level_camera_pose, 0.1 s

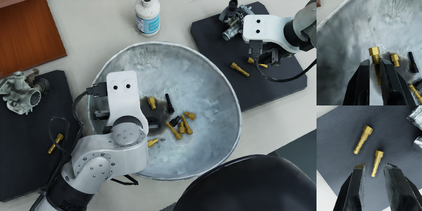R 212 620 355, -32 94 14, 12 -11 99, 21. L -57 599 248, -8 69 72, 99 1 11, 9. Camera 690, 0 93 37, 100 0 0
R553655339468594514512489599021 L486650312492569572599501511009

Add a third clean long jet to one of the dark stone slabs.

R550651337464593510499489599021 L484646313495566575600500507000
